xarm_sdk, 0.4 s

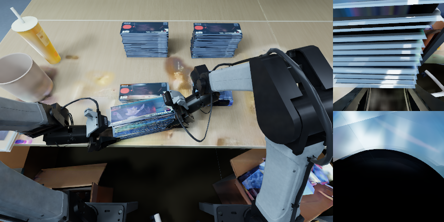R 309 16 25, -25 83 -50, 96 28 -2, 75. L 252 190 19, 24 -83 -51, -95 -31 5, 49. Camera 61 10 544, 47 1 -88, 1 -100 0
right.set_servo_cartesian([309.3, 16.0, 25.0, -177.6, -60.1, 104.3])
right.set_gripper_position(646)
left.set_servo_cartesian([251.9, 189.6, 19.0, 173.8, -59.4, -66.8])
left.set_gripper_position(426)

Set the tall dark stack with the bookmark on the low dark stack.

right.set_servo_cartesian([309.7, 14.4, 24.1, -177.7, -59.5, 104.3])
right.set_gripper_position(424)
left.set_servo_cartesian([259.9, 188.6, 25.9, 177.7, -62.2, -69.8])
left.set_gripper_position(423)
